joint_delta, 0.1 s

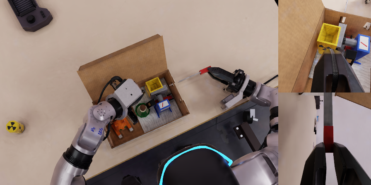R joints -8 -47 -12 35 -81 -64 -46, 272 -230 58, 77 64 -1, 1 0 100, 13. L joints -57 46 -37 -15 -45 50 -31, 287 -14 96, 19 -79 -59, -97 -25 2, 0. Camera 123 67 918, 20 -9 -98, -41 -91 0

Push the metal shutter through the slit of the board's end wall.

R500500500500500500500487 L515483485508521484518500
